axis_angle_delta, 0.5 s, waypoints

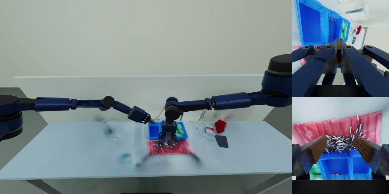R 416 -139 73, -2 -2 -100, 11 99 -3, 55. L 503 -47 176, 13 -77 -62, 10 -61 78, 0. Base. Camera 18 1 696, 84 0 -54, 0 -100 0

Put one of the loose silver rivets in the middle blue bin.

right position: -0.1 -0.1 -1.5; rotation: -0.29 0.62 -0.73 0.9; gripper: 5.6
left position: 0.8 -0.6 -0.4
base: 0.0 0.0 0.0
